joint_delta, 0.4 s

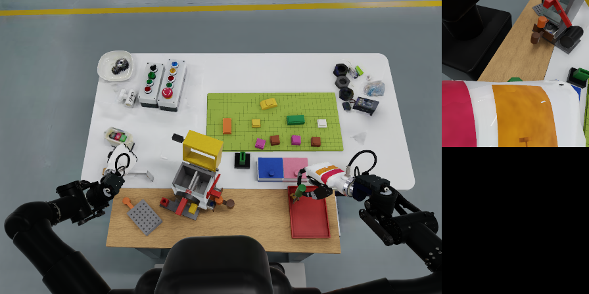R joints 83 -76 -20 104 -68 8 13, 339 -248 190, -30 71 -64, 92 39 0, 22, tips -71 113 181, -80 165 200, -69 120 145, -87 120 134, -108 124 127. L joints -81 44 40 -86 112 1 26, 447 352 45, -4 33 -94, 94 -31 -15, 34, tips -1 139 171, 4 196 183, 17 144 132, 32 153 122, 53 161 116. Camera 19 -29 1207, 41 2 -91, 2 -100 -2

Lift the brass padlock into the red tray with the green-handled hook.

R540586535398536560533484t500500500i500500500 L500500500500500500500504t500500500i500499500r500500500
